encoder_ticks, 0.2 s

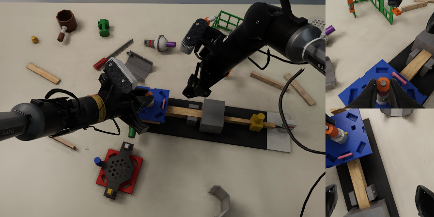R joints 21 109 -80 28 56 -53, 358 -65 130, 7 43 -90, 87 -47 -16, 90. L joints -23 99 -37 55 -34 -32, 326 51 104, 48 -69 -54, -81 -58 1, 15. Camera -4 23 705, 44 -2 -90, -1 -100 1
2291,3289,1139,2362,2683,1446,90,1785,3177,1623,2674,1666,1684,15

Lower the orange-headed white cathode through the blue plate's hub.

2291,3289,1139,2362,2683,1446,90,1789,3180,1624,2669,1659,1691,0
